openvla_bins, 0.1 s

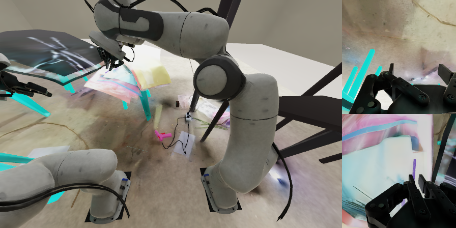R -369 -275 570, -58 52 63, -81 -46 -36, 16. L -682 -98 507, -5 28 96, -100 -1 -5, 88. Camera 697, 3 -69 -72

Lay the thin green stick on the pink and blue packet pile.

129 126 125 128 128 128 59 128 128 128 128 128 128 255
